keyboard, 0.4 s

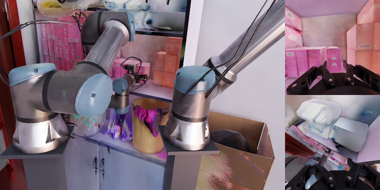R 58 -77 952, -7 85 52, 100 3 9, 88. L 6 321 1237, 35 5 94, 94 2 -35, 63. Camera 373, 2 35 94, 100 -5 0

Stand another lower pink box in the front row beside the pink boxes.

L> d3 w7 x40
